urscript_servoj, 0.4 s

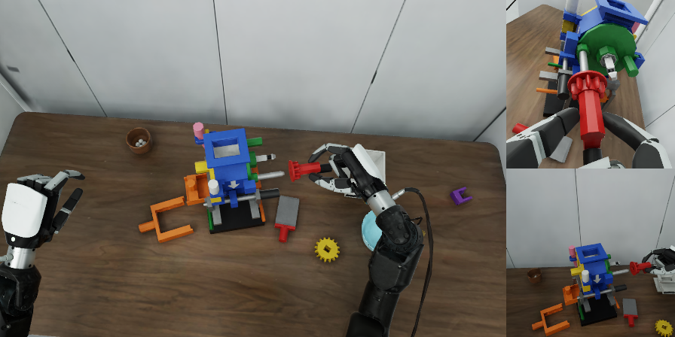R joints -31 -14 -20 -3 -23 12 56, 506 -151 199, 1 90 -45, 94 14 31, 21, tips -2 135 179, -6 174 176, -16 123 108, -30 128 112, -51 130 118. L joints 4 40 13 -27 35 -3 2, 407 321 248, 66 -46 -59, 54 -26 80, 21, tips 45 141 167, 43 180 163, 39 129 100, 54 131 101, 76 130 103. Camera 102 -56 1005, 44 4 -90, 8 -100 0
servoj([-0.5474, -0.2412, -0.3561, -0.0551, -0.4050, 0.2176, 0.9814]) # right
rq_move(200) # right
set_thumb([-0.002, 0.135, 0.179]) # right
set_index([-0.006, 0.174, 0.176]) # right
set_middle([-0.016, 0.123, 0.108]) # right
set_ring([-0.030, 0.128, 0.112]) # right
set_little([-0.051, 0.130, 0.118]) # right
servoj([0.0644, 0.6997, 0.2286, -0.4670, 0.6101, -0.0582, 0.0305]) # left
rq_move(199) # left
set_thumb([0.045, 0.141, 0.167]) # left
set_index([0.043, 0.180, 0.163]) # left
set_middle([0.039, 0.129, 0.100]) # left
set_ring([0.054, 0.131, 0.101]) # left
set_little([0.076, 0.130, 0.103]) # left

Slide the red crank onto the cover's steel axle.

servoj([-0.5423, -0.2489, -0.3291, -0.0632, -0.4068, 0.2319, 0.9677]) # right
rq_move(255) # right
set_index([-0.006, 0.173, 0.176]) # right
rq_move(191) # left
set_thumb([0.045, 0.142, 0.167]) # left
